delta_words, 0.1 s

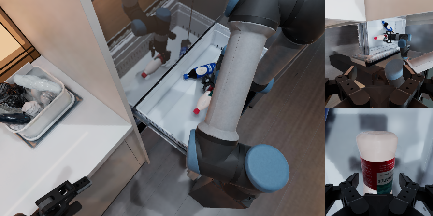R 247 982 552, -11 98 -14, 78 0 -62, 75. L -180 478 23, 50 65 57, 42 -76 49, 85. Camera 1057, -1 90 43, 100 2 0

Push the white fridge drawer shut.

R right 5 up 39 away 4 ccw 1 open 1 L right 0 tipaway 0 open 1
